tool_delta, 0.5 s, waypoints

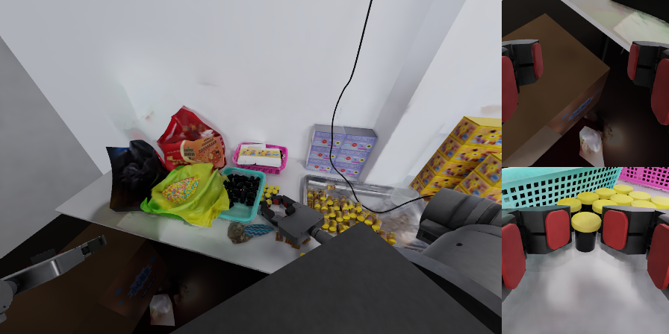R 82 723 597, -53 32 78, 83 -1 56, 11. L -667 652 316, -35 68 64, 88 1 47, 106. Base. Head -27 38. Camera 756, -1 63 78, 100 2 0

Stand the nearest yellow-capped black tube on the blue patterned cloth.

R520502467500499500492 L500500500 B500500501 E500500
